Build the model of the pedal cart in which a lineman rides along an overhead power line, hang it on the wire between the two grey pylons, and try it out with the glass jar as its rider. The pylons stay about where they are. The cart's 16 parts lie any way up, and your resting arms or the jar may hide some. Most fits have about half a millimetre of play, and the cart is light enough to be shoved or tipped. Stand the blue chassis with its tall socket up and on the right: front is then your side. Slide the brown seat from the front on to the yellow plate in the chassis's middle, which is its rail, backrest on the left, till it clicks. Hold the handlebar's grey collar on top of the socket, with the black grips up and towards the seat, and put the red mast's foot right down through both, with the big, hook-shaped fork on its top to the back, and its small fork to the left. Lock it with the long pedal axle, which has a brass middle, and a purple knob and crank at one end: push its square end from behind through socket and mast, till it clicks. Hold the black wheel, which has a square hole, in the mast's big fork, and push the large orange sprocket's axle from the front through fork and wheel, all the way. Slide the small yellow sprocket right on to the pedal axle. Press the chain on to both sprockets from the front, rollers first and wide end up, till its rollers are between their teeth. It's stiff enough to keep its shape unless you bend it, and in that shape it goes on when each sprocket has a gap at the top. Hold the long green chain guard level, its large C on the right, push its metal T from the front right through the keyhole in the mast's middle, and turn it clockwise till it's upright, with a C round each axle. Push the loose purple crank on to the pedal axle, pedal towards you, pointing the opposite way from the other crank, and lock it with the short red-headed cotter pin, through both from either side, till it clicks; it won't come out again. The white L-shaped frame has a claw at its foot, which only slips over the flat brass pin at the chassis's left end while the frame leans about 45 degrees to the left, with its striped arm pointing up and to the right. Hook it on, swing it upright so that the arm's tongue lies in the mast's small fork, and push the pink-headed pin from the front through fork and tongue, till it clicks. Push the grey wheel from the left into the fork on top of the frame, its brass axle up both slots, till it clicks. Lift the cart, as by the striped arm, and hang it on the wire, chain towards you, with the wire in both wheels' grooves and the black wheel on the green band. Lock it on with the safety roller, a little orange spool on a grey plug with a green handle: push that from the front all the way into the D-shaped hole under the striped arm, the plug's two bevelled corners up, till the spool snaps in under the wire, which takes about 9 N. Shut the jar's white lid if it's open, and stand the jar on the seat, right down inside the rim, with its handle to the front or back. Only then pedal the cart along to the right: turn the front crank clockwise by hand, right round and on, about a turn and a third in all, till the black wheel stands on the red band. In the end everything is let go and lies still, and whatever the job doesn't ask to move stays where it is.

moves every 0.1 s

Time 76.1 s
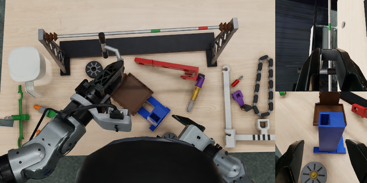C579 R517686267429545554562502579055e563637207 L493647293559523577500596472018e428623234

R503494508503503501500 L515521491504510513490
R502495506503502501500 L518525491504511514490
R502495506503502501500 L515520493504509512490
R507485508501501501477 L513524492504509513490
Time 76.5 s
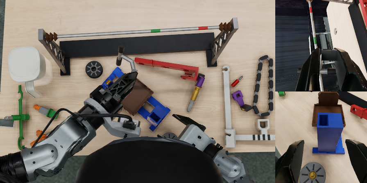C579 R517686267429544555562501579050e563637207 L500657289565530570481595477018e431628236

R512476510499501502477 L514528491504510515490
R510476511499502502487 L513523493504508512490
R512472515498502503500 L509522494504507512490
R515468519498501503500 L508523494503507512490
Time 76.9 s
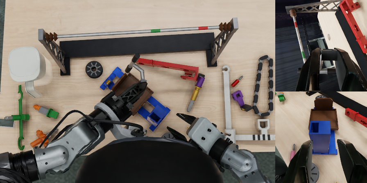C579 R521679270429546553562505579032e567634207 L504665286567538564466592482018e434631238

R519462522497501504500 L510526494504508513490
R512471517499501504500 L506518496503506509490
R508473524497500506500 L504514498503504507490
R505473532496499508500 L503512499502504506490
